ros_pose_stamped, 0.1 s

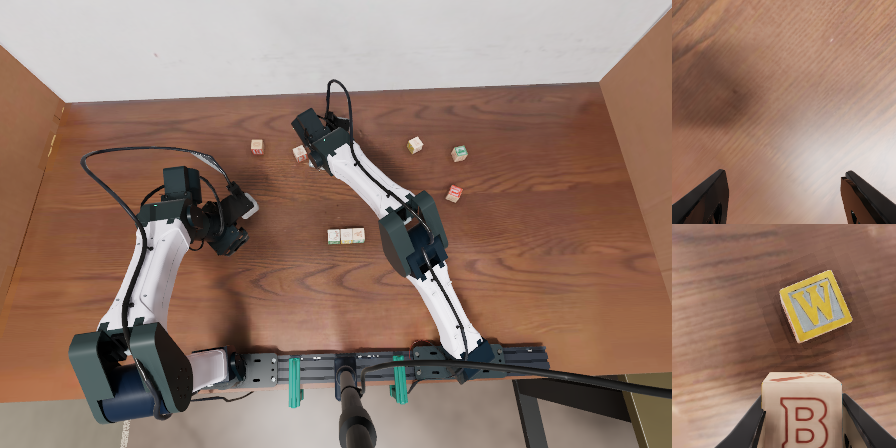R 515 4 50, 48 -12 -87, -25 -97 0, 31. L 301 235 109, 23 -26 -94, -74 -68 1, 54. Camera 44 15 864, 33 -1 -94, -4 -100 -1
right_pose: {position: {x: 0.5155, y: 0.0042, z: 0.0499}, orientation: {x: 0.958, y: -0.121, z: 0.257, w: 0.032}}
right_gripper: {position: 0.0305}
left_pose: {position: {x: 0.3010, y: 0.2355, z: 0.1091}, orientation: {x: 0.901, y: -0.395, z: 0.161, w: 0.075}}
left_gripper: {position: 0.0540}

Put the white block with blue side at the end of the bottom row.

right_pose: {position: {x: 0.5052, y: 0.0006, z: 0.0849}, orientation: {x: 0.964, y: -0.071, z: 0.257, w: 0.022}}
right_gripper: {position: 0.0205}
left_pose: {position: {x: 0.3695, y: 0.2002, z: 0.1154}, orientation: {x: 0.875, y: -0.431, z: 0.195, w: 0.102}}
left_gripper: {position: 0.0536}
